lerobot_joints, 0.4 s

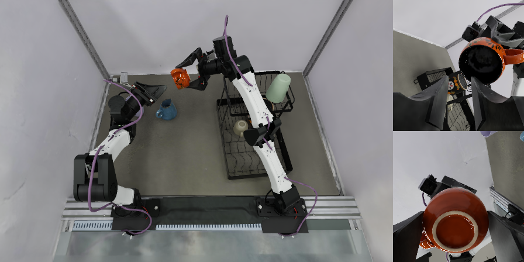R joints 28 149 178 -63 -43 80, 442 90 322, 21 89 -40, -34 -32 -88, 81. L joints 0 82 45 48 36 -64, 410 177 295, 79 -59 14, -41 -35 85, 30. Camera -154 20 962, 48 3 -88, 0 -100 -3
{"right_j1.pos": 28.4, "right_j2.pos": 149.0, "right_j3.pos": 178.5, "right_j4.pos": -63.0, "right_j5.pos": -42.7, "right_j6.pos": 79.7, "right_grip.pos": 95, "left_j1.pos": -0.2, "left_j2.pos": 82.5, "left_j3.pos": 44.9, "left_j4.pos": 47.7, "left_j5.pos": 36.1, "left_j6.pos": -63.9, "left_grip.pos": 35}

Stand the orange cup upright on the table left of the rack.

{"right_j1.pos": 28.7, "right_j2.pos": 149.6, "right_j3.pos": 179.3, "right_j4.pos": -61.7, "right_j5.pos": -43.7, "right_j6.pos": 80.6, "right_grip.pos": 48, "left_j1.pos": -0.1, "left_j2.pos": 81.0, "left_j3.pos": 44.7, "left_j4.pos": 47.6, "left_j5.pos": 35.6, "left_j6.pos": -64.3, "left_grip.pos": 36}
